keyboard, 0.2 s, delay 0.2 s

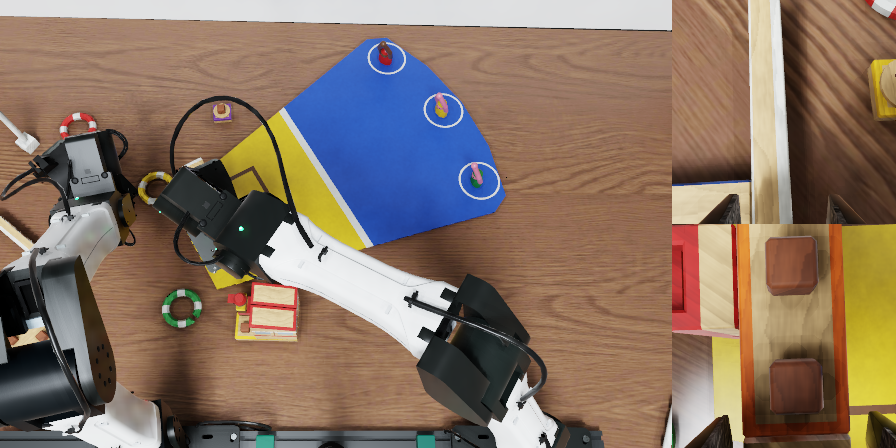R -129 768 284, -23 89 40, 86 -1 51, 49. L -366 836 363, -50 75 42, 65 0 76, 30. Camera 893, 3 93 36, 100 -3 0

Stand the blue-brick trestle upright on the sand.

R> r1 L> d1 w1
